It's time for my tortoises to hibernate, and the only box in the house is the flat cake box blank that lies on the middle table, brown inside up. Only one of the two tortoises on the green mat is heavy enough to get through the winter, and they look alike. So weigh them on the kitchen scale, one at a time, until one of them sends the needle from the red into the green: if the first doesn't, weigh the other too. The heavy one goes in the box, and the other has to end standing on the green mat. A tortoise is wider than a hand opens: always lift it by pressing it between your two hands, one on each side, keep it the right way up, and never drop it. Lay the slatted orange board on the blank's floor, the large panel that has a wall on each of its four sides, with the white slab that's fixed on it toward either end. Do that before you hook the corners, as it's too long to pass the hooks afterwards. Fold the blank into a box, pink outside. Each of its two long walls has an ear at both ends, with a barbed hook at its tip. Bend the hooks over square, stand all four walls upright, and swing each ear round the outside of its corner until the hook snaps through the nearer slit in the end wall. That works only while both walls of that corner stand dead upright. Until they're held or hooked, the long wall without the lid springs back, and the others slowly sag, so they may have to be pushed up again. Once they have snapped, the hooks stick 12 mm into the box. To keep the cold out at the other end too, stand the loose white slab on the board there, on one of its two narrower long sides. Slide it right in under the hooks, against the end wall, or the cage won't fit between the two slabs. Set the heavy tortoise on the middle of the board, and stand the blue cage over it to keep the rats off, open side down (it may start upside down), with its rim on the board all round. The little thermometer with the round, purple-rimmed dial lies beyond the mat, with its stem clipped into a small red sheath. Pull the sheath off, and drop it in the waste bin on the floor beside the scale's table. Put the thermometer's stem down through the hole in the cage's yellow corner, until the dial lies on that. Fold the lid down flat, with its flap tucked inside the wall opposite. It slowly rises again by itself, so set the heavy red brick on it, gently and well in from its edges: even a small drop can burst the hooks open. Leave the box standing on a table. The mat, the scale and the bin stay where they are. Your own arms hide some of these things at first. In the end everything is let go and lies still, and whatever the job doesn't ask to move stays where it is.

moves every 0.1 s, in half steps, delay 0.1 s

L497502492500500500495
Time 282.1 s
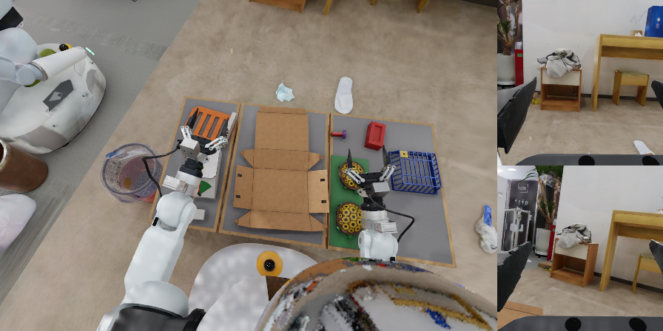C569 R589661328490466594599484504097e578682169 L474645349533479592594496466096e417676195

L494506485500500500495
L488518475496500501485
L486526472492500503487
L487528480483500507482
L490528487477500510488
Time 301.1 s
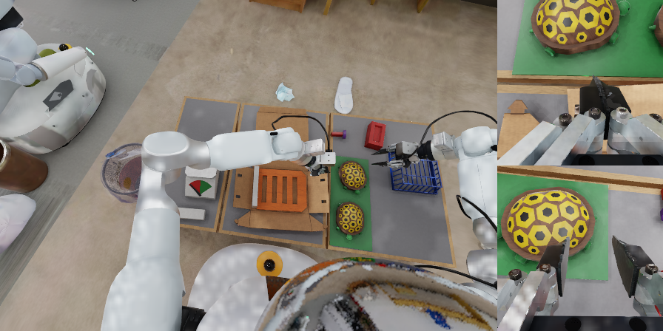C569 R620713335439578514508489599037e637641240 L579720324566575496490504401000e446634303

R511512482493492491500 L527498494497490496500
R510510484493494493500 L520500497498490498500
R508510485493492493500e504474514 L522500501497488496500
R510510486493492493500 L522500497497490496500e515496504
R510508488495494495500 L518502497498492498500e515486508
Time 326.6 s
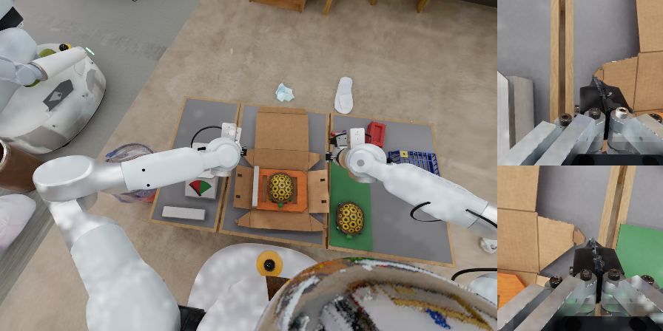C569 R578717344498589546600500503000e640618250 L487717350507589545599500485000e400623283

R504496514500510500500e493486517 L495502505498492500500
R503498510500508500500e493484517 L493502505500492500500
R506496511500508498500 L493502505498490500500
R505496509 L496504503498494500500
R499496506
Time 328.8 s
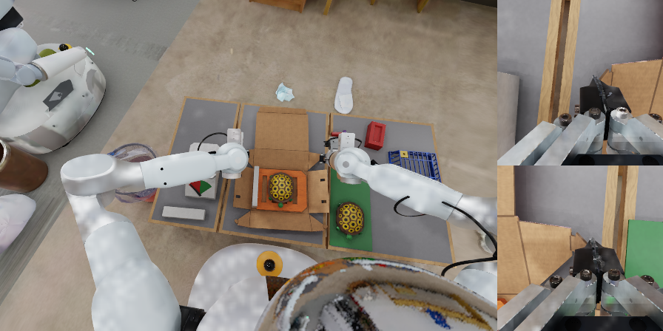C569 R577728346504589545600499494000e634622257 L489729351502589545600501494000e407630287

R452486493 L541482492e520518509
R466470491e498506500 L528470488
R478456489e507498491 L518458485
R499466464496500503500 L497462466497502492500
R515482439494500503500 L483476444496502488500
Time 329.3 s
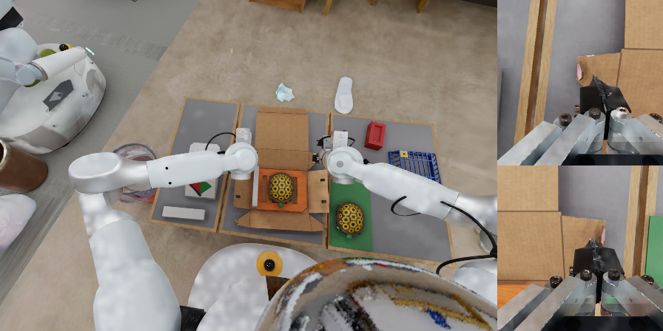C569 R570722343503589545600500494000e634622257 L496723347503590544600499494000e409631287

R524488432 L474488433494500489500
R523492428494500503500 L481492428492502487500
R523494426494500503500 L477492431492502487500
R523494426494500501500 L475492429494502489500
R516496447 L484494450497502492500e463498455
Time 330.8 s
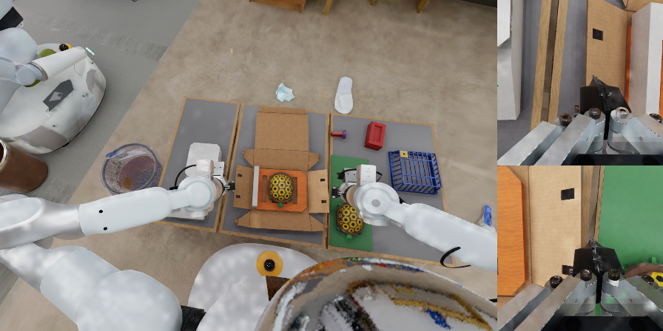C569 R580717307499594535600503494000e648615230 L483717313524591534597477494000e382621258

R505500481 L493500483
R505500481498500502500 L497500482498500498500
R505500481 L495500483497500496500
R506502487 L496498488
R503502491 L497500492
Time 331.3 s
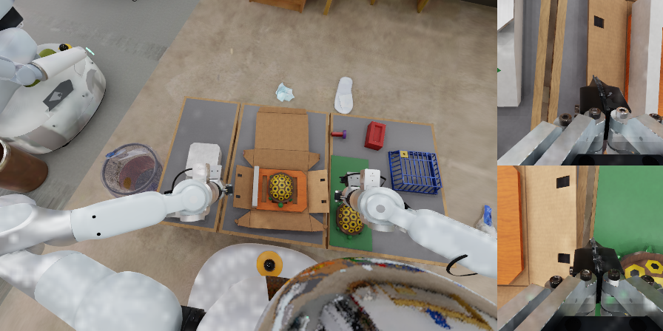C569 R581717304499594535600504494000e649614226 L482717309526591533597475494000e381619255

R501502496
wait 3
R500528498 L500528498
R500554500 L498554498
R499574496 L495574497
R499578494 L496576499
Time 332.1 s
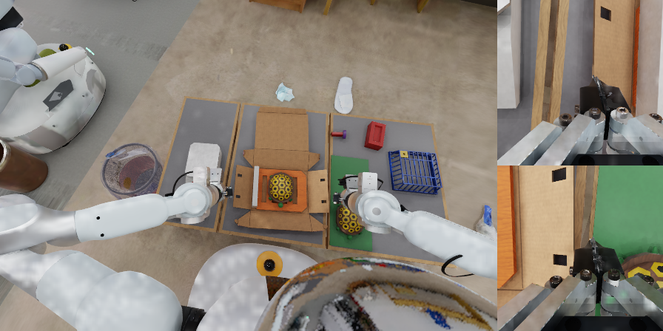C569 R581723304498593536600504494000e649616227 L481724309527591533596474493000e381621255

R499552494 L496550499
R499532494 L496528499
R498522502 L501520504
R492516501 L510514500
R484506500 L516506500
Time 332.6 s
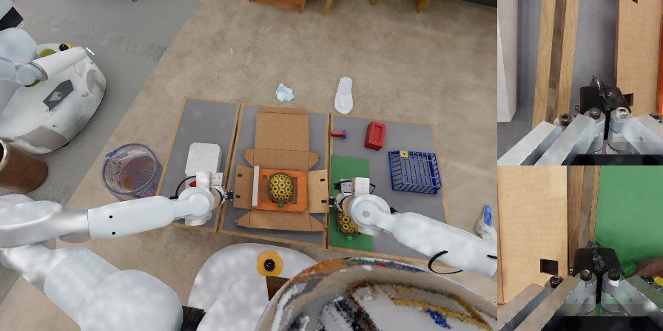C569 R581734303499594535600504494000e647620231 L481734308526591532596474494000e383625258

R478492501 L522492499
R474484500 L520484499
R476474502 L520474501
R474468504 L522466501
R472468504e498506502 L528464500e502508502
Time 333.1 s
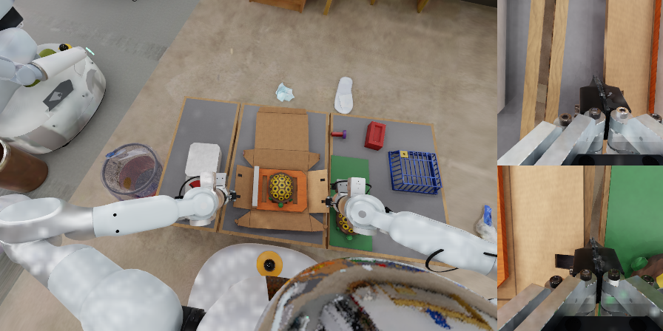C569 R578731302500594534600503493000e646621233 L484732308525591532597476495000e385627260

R466466505e497508505 L532466499e505510503
R462470502 L534468499
R460472502 L536470497
R456474501 L540472496
R452474501 L540474496
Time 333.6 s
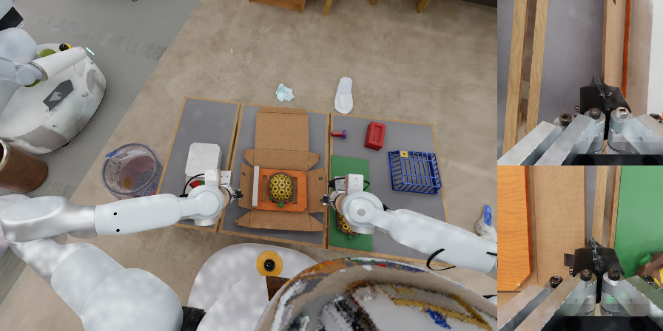C569 R575725303501594535600502493000e646621234 L488726307525591532597476495000e386628261

R447478500 L544476495
R445482500 L544478495
R445488500 L548484497
R445490500 L548488497
R454494501 L542492498
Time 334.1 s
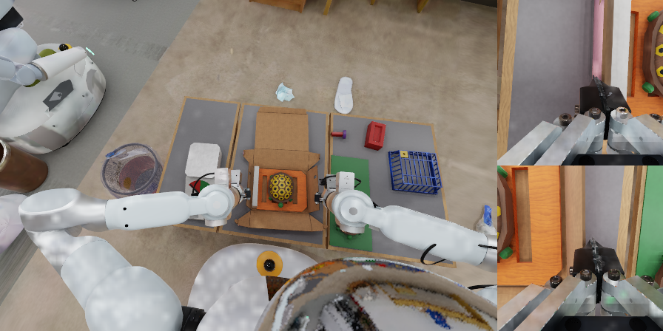C569 R565721303500594535600502493000e643623240 L497721307525591533597475494000e390632267

R460496500 L532494499
R484498498 L510496500
R504500497 L492496501
R526500474492498501500 L469496480495502505500
R545500453488500498500 L450500461490502512500
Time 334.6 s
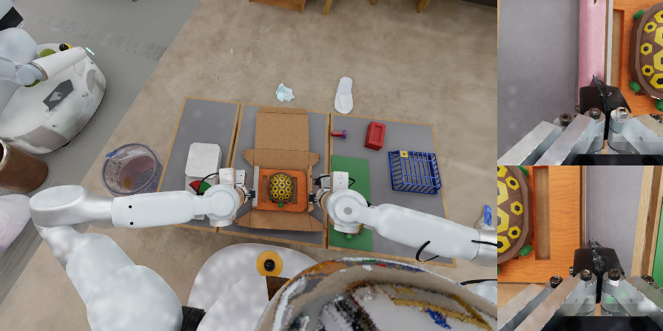C569 R561720303498594535600504494000e642624243 L501721306526591532596474494000e392633269

R542500459490502498500 L458498464491500509500e482492474
R533500450488500500500e518492457 L465498455490500512500e492502485
R527500439486500500500e515494455 L469500440486502516500
R526502429484502498500 L472500434484504517500
R515502453490500500500 L485500458489502510500
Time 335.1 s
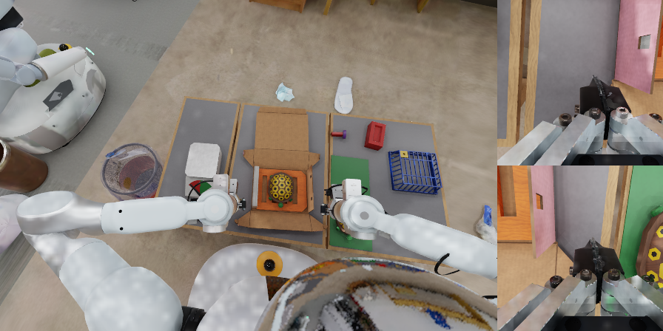C569 R570721289499598522600502494000e647621232 L489721293514597521599487495000e389631265

R515502455490500500500 L484500460489502510500
R523504440486500498500 L473504445486502516500
R526506431482500499500 L470504438486504516500
R517528455488500500500 L484524460491502509500
R513548476 L490548477495500505500
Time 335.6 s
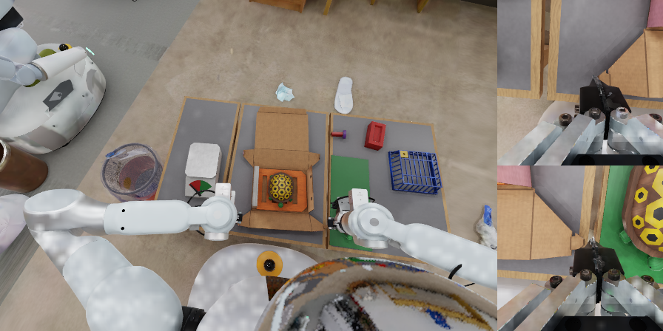C569 R574723275500599511600501495000e649618226 L482723280502599510600498494000e391633267

R502542486 L498540490e513504516
R495524491 L503522495e513494522
R478506503 L519502505
R469498507 L531496503
R461490508 L537488506
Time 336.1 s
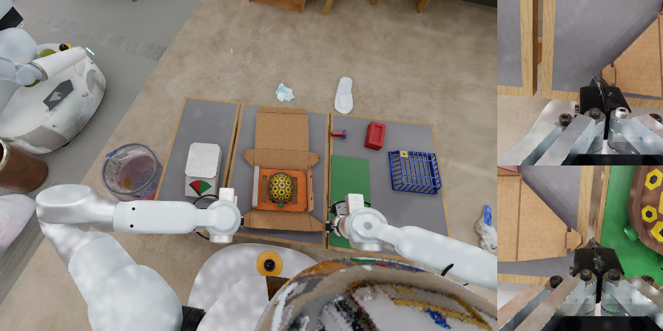C569 R574729273500600509600500494000e648621226 L483729277501600508600500494000e393634270

R459486510 L538486510
R463472512 L534474511e534484548
R468462513 L532464509e532470550
R478448513 L518450509
R489442510 L505442505
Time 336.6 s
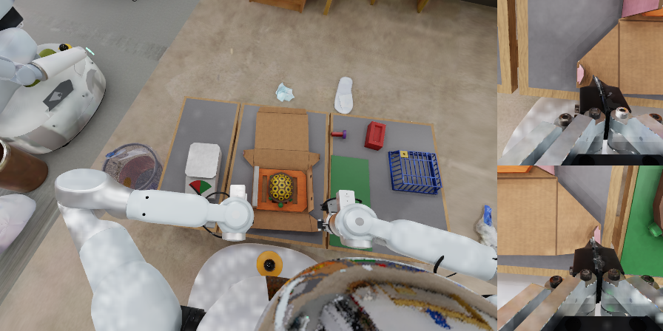C569 R566724274500600508600500494000e646623234 L491724278501600508600500495000e401634280

R498460510 L503462506
R501484508e499488508 L503486508e504480512
R501496504e497492509 L501498504e503484510
L501498504
hold
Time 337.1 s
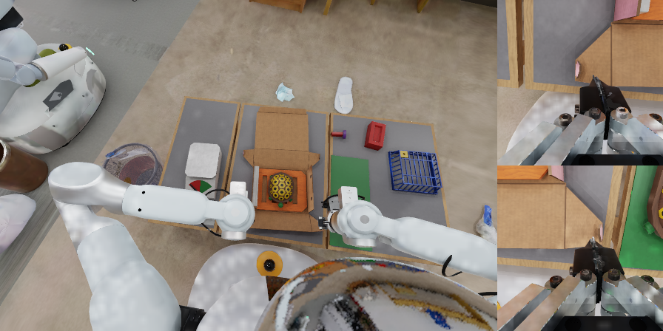C569 R565717275500600509600500495000e646620235 L492718279501600508600500494000e402629282

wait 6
R501502520502494502500 L504500499504510501514
R502504538507488505500 L508502499506518501506
R505506562513484506500 L512502498510524500507e515476522
R509508571515480508500 L512502500512528500500e518468528
R509506561513484506500 L508500499510524500500
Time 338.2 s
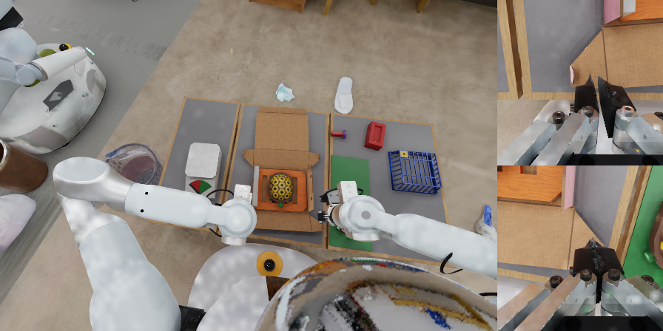C569 R564718282495599514600504503000e646619234 L494718279502599513599501484006e404628285

R511504561511486506500 L510500500508524501500
R509504570513482508500 L515500504510528500500e517476520
R514504567513486506500 L513500504510524500500e520470523
R514504565513486506500e501482506 L509498505510524500507
R509504571513482506500e500478512 L513498506510526500507
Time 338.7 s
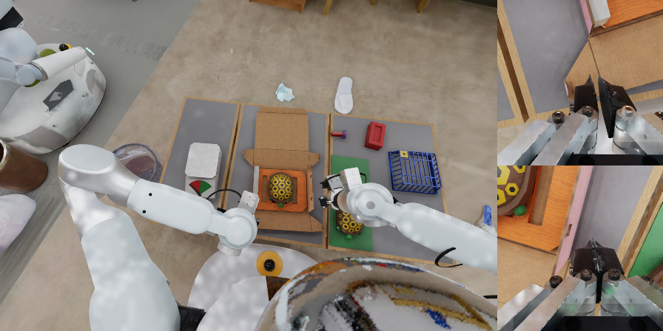C569 R564719300484595525597511523000e647618232 L497718281505597522592504461007e408622290

R515504571513484504500 L513498504508524501506
R511502571513484506500 L513498506508524501507e515476516
R511504571511482506500 L513498508510526500505e515470516
R511504571511484506500e494482525 L511498508510526500500
R509504573513484506500e491478532 L511500506510524500505
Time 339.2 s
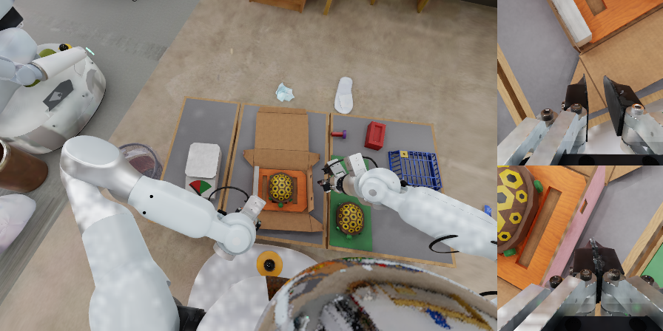C569 R565719317472591532591514540000e646616236 L500717283511595529581509442016e411618293

R513504575515480506500 L511498508510526500505
R513504571513482506500 L513498506510524500500
R515506571513484506500 L511498506510524500505e509482509
R509506573513482508500 L513500504510528500500e507482507
R512508565511484506500e482494539 L509500507510524500500
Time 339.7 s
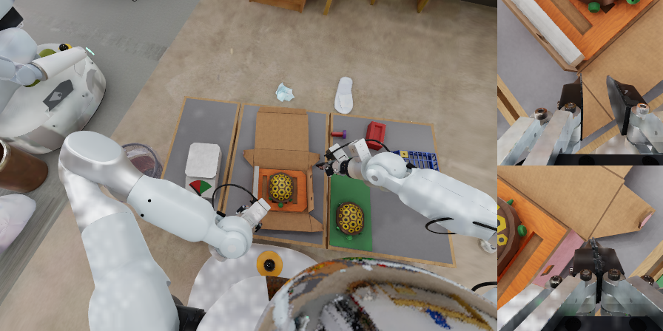C569 R565719335459583537581514557000e644614243 L504717286518592535566515426022e412615294

R512512567513482506500e478498542 L510500502510524500506
R509512571515478506500 L512500500512530502505
R511512557511486504500 L510502498509524503500
R510518551511484504500 L509506495508524501500
R504522556516476510500 L515506494514532500500
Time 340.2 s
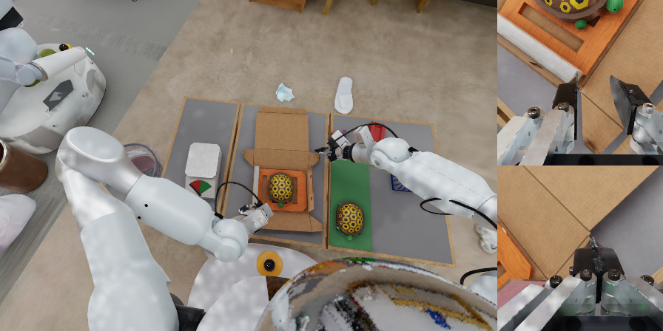C569 R566720351447575539569512571000e638615253 L507717286527588539548523415028e414612295

R507530560520474509500 L512510484514536502505
R508538553518474509500 L511514476514536502505
R504542542518474509500 L509518468514536502500
R504544538518476509500 L508522458515536504500
R494548527513480506500 L505526451513536504500e546508525
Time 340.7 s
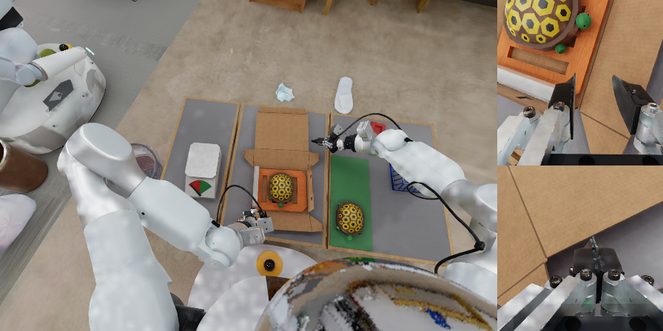C569 R565725363430562535548504588000e628625264 L511719282540582541519536409032e417611298

R488550526509486505500 L506528445512538502500e553512526
R473544520504494501500 L502536461510530502500
R468542519 L500546474509522503500
R473526508e473530506 L500556500504510501500
R486514502e484522500 L498562516
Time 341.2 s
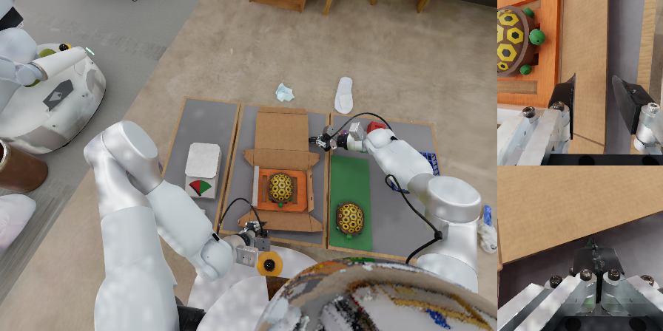C569 R559734369425558533540499592000e615637271 L513728274549579537495545411032e427615302

R498506500 L497540521
R502506498 L498516512
R502506498 L502486512494500501500
R504504497 L505468519490500502500
R502504498 L508458529480500501500
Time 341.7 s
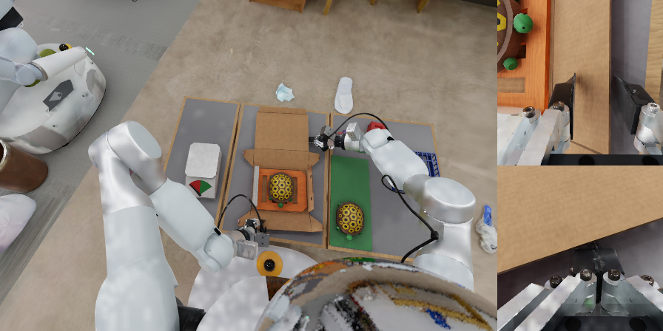C569 R558734370425557533540499592000e614639271 L513733277548581534494542410032e428613302

R502504498 L511462531470498503500
R502502498 L511464545468498505500
L514468552468498505500
L516474562472498504500
L518482566474498504500
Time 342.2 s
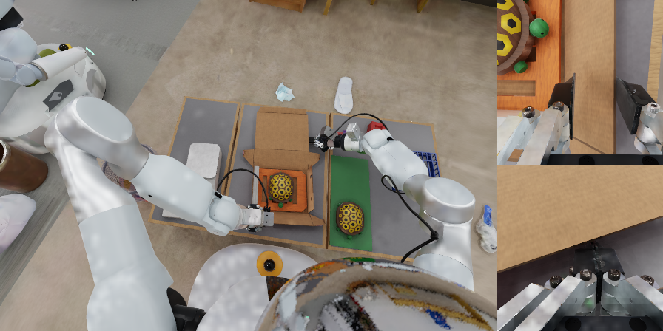C569 R558735369425558533540500592000e614639271 L514726281543590507493512401033e424592300

L514490554484498502476
L511494547494498501476e500498498
L505500517496498501474e496506499
L502500510500498500486
L500500502500500500495
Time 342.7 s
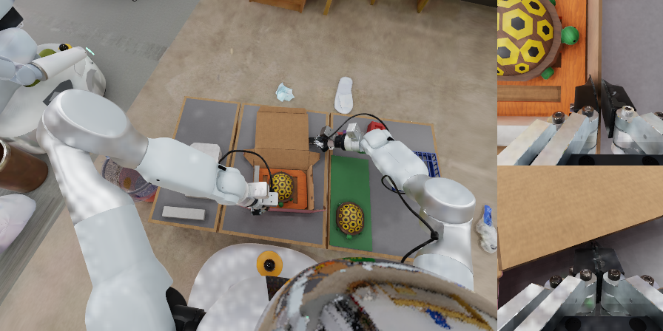C569 R558735369425558533540500592000e614639271 L517724290542591497494500400004e425587300

hold
hold
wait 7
R497486496
R495470495
R490448485
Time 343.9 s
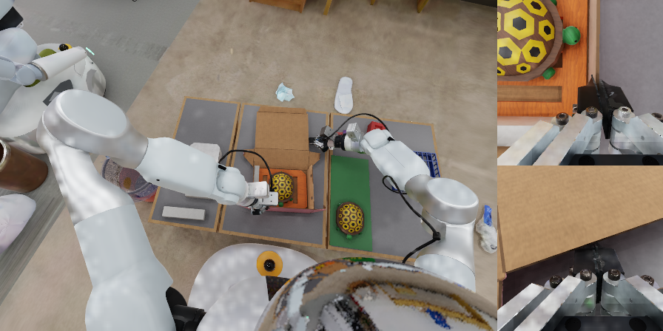C569 R558734369426558533540500592000e616637270 L517724290542591497494500400003e425587300

R483434480
R479426467
R478428459501496504500
R480434450501496504500
R480442450
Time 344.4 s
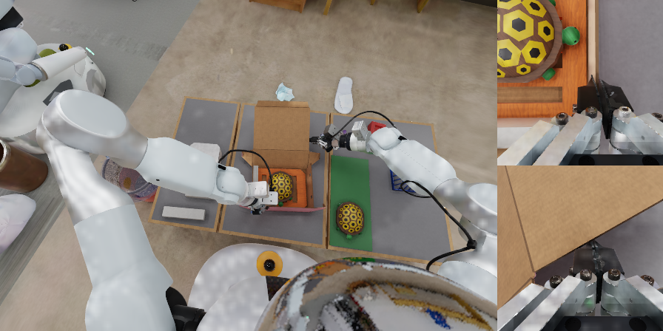C569 R558721362427559534542500591000e628627263 L517724290542591498494500400003e425587300

R482460462
R481468467e524492472
R481472467e522496470
R480474465
R481478468
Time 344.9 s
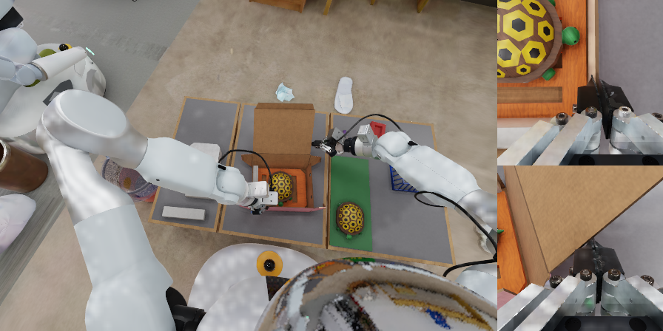C569 R558714355427559534541499591000e635622255 L517724290542591498494500400003e425587300

R480482475
R481484479
R481486481
R481486481
R481486481
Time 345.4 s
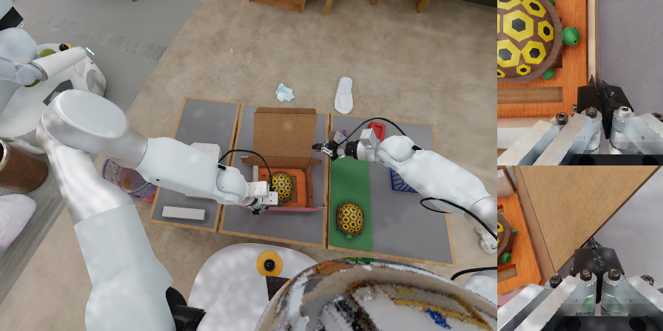C569 R558711350427559534542500591000e639620251 L517724290542591498494500400003e425587300

R481486479
R479486483
R480490489
R481490493
R481490493
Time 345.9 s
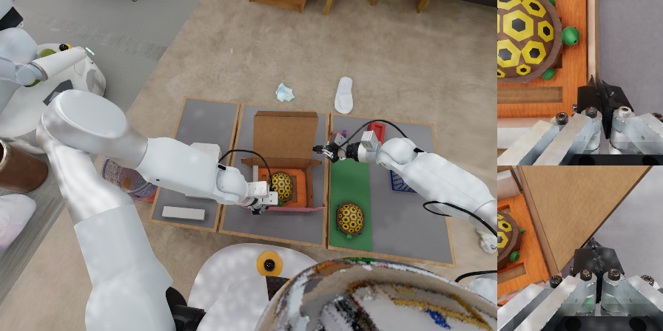C569 R557710347427559534542500591000e640620249 L517724290542591498494500400003e425587300

R481492493
R481492495
R481492495
R481492495
R481492495
R480490491505496503500
R480488487509496503500
R480488477515496504500
R479486471519496503500
R479488467519496503500
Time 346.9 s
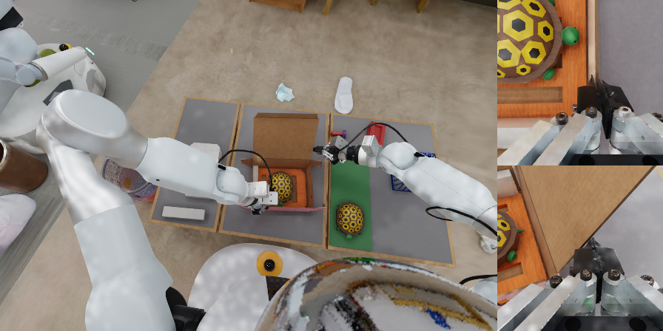C569 R557709346427556539542492591000e641619246 L517724290542591498494500400003e425587300

R479488467517496504500
R480492473511496504500
R479494479505494503500
R479494485503494504500
R480494487
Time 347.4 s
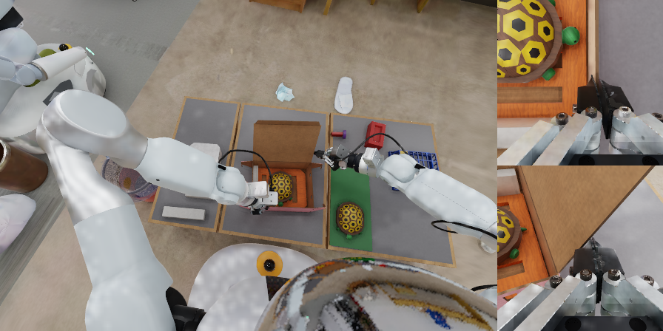C569 R558708343427552544541482589000e644619240 L517724290542591498494500400003e425587300

R486490486
R493486483
R517470477498498502514
R535456475498500502506
R528468482496510499515
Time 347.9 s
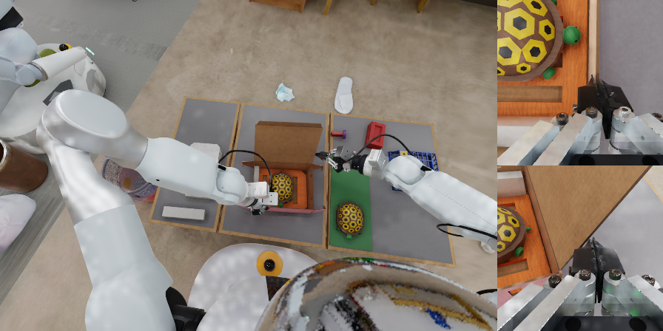C569 R561705339426552543541483590004e646618237 L517724290542591497493500400003e425587300

R512488488491518497511
R495504493485524496528
R489512496483530494522
R481512493483530496534e502510490
R479514493483528496524e499514494
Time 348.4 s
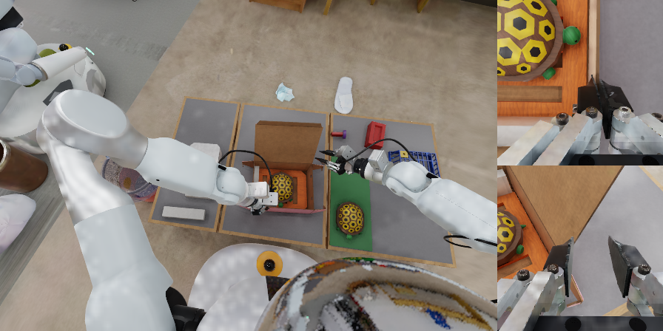C569 R564705338439560552559490580034e648615231 L517724290542591497493500400003e425587300

R481516493483528496534
R477518493483528496524
R475516494485528496526
R475516494485526496516
R477510493490516498510
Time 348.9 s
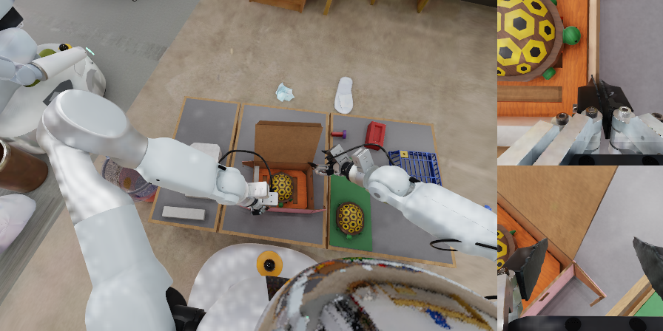C569 R562709338458571557579497561076e647618233 L517724290542591497494500400003e425587300

R481508495491512497506
R487512496490518498500
R481512497490518498500
R481510497490514498500
R483508496492512499500
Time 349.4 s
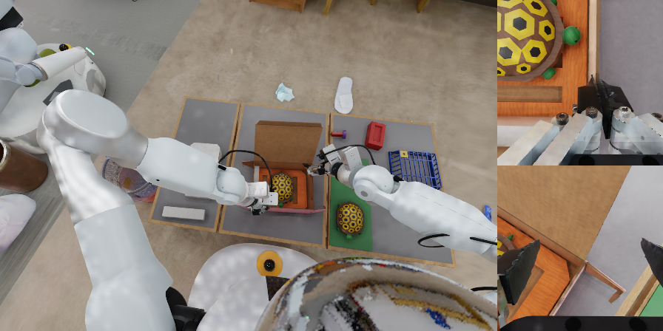C569 R560712337470577556588499548085e645620238 L517724290542591497494500400003e425587300

R488504498496506501500
R489504496e496494513
R496504499e497490509
hold
hold
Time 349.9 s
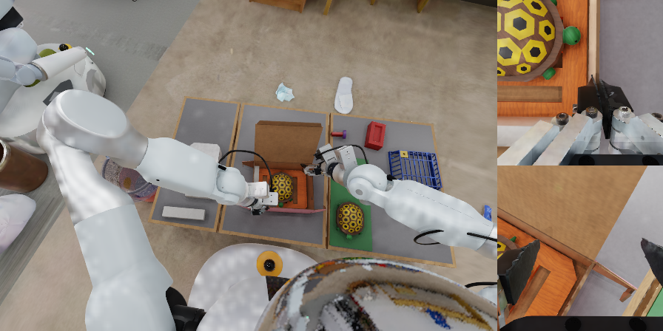C569 R559713337473579555590500544085e644621241 L517724290542591497494500400003e425587300

hold
hold
hold
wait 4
R502518500500502500500
R506540501500506500500
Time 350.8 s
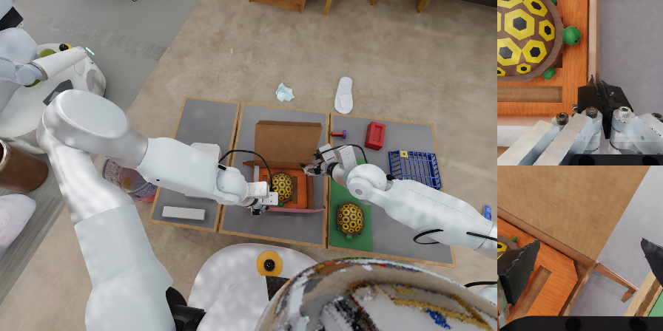C569 R558713337473579555590500544085e643621241 L517724290542591497494500400003e425587300

R508554497
R505554493
R501534496
R500516490498504498500
R498502488498508498500
